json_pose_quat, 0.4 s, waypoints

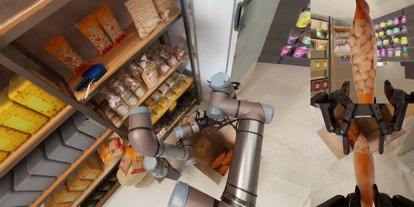R 601 50 1045, 28 -17 -95, 47 88 -2, 24. L 543 74 991, 89 -45 -8, 45 89 2, 64. Camera 158 -98 1805, 18 60 -78, 69 -64 -34
{"right": {"position": [0.601, 0.050, 1.045], "rotation": [0.157, 0.239, 0.957, -0.050], "gripper": 0.024}, "left": {"position": [0.543, 0.074, 0.991], "rotation": [0.663, 0.179, 0.711, -0.150], "gripper": 0.064}}

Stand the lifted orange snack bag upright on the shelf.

{"right": {"rotation": [0.158, 0.239, 0.957, -0.050], "gripper": 0.023}, "left": {"position": [0.592, 0.052, 0.987], "rotation": [0.658, 0.185, 0.714, -0.151]}}
